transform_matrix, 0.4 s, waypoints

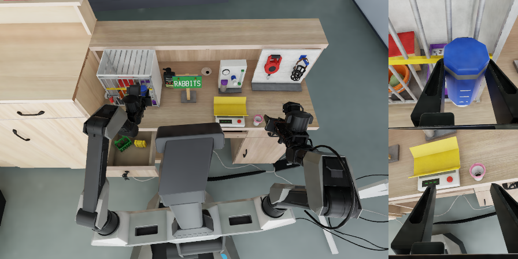R 285 -351 269, 84 0 -54, -16 -96 -25, 55. L 543 176 178, 97 -13 -22, -13 -99 0, 38. Camera -109 -16 997, 46 -3 -89, -10 -100 -2
right matrix: 0.517 -0.164 0.840 0.285 -0.295 -0.955 -0.004 -0.351 0.803 -0.246 -0.543 0.269; gripper: 0.055
left matrix: 0.217 -0.133 0.967 0.543 -0.034 -0.991 -0.129 0.176 0.976 -0.005 -0.219 0.178; gripper: 0.038

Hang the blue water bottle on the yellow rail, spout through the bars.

right matrix: 0.517 -0.163 0.841 0.285 -0.295 -0.955 -0.004 -0.351 0.804 -0.246 -0.542 0.269
left matrix: 0.211 -0.133 0.969 0.544 -0.033 -0.991 -0.129 0.176 0.977 -0.004 -0.213 0.166; gripper: 0.000
